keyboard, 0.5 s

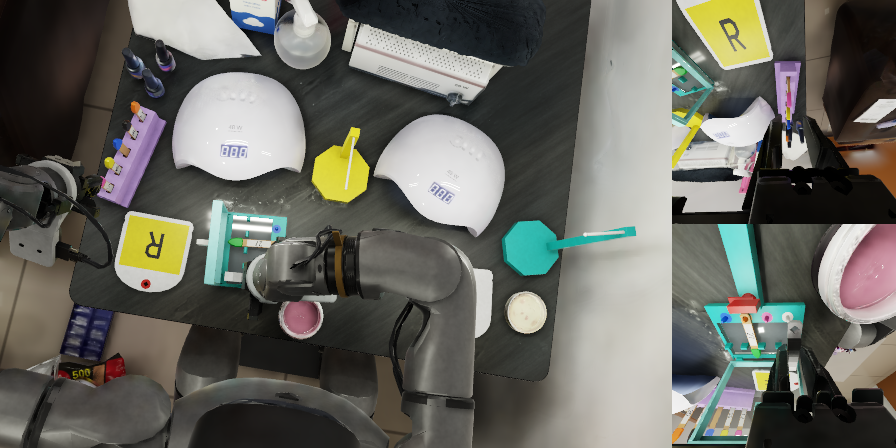R -22 812 28, -21 98 2, -9 0 -100, 13. L -233 730 149, 12 94 32, -93 0 35, 22. Camera 859, 11 99 13, 99 -11 0

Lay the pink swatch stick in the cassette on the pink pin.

R> d1 s2 x5
